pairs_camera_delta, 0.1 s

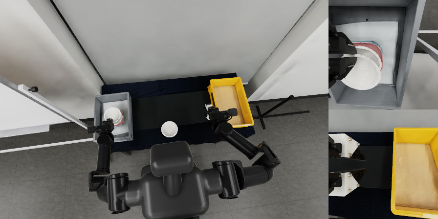R 317 5 1365, -5 -13 99, 14 98 13, 26. L -409 103 1411, -6 -11 99, -15 -98 -11, 8. Camera 1477, -2 -35 -94

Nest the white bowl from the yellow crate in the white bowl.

R: rotation rx=+0.0 ry=-0.1 rz=-0.1 grip=+1 | L: position x=+3 y=+10 z=+23 rotation rx=-0.3 ry=+0.1 rz=+0.1 grip=-2
